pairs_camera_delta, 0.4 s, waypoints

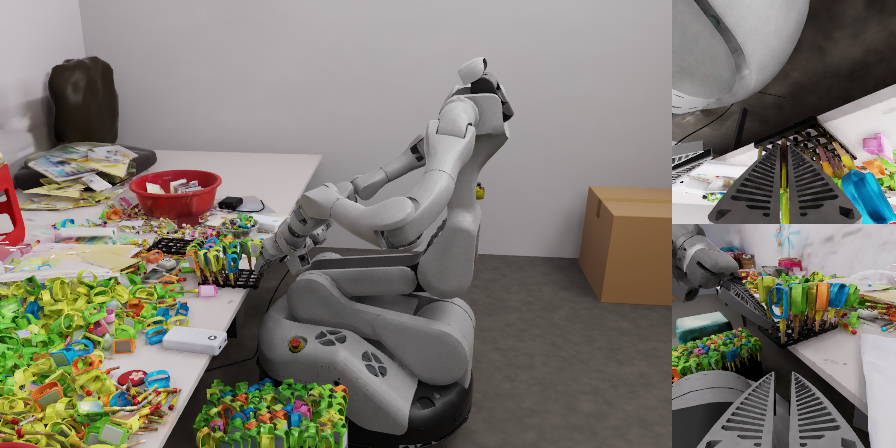R -160 110 2067, -57 62 -54, -78 -21 59, 18. L -224 133 1929, -50 49 71, -70 24 -67, 6. Base. Camera 829, 0 -94 -34

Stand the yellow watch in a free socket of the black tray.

R: position x=+0 y=+0 z=+0 grip=+1 | L: position x=+0 y=+3 z=+1 grip=-6 | base forward=+0 left=+0 turn_left=+0.0
